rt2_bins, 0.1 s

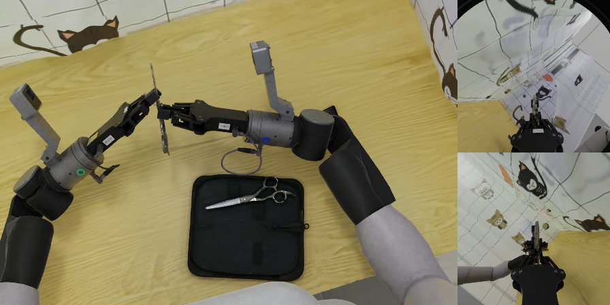R 441 20 192, 35 92 18, 65 -10 -75, 12. L 465 31 212, 28 -88 37, -65 11 75, 13. Camera 110 9 1078, 26 -8 -96, -29 -96 0

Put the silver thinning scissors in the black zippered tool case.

0 128 128 128 129 128 128 162 128 128 128 128 128 128 255
